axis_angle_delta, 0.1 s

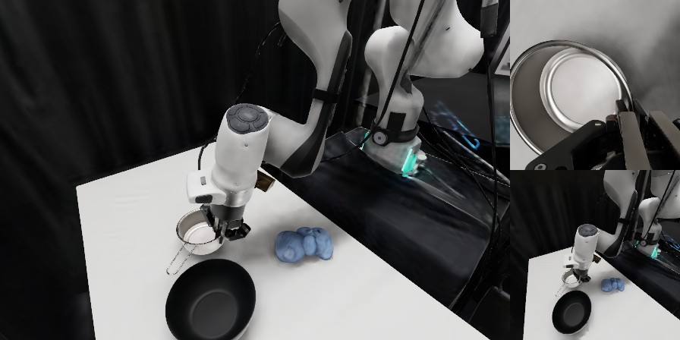R 577 -43 52, 14 -23 -96, -45 85 -27, 7. Camera 723 355 533, -44 -70 -56, -83 55 -3

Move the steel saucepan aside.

position: -0.7 0.0 1.9; rotation: -0.08 1.00 0.03 1.1; gripper: 0.0
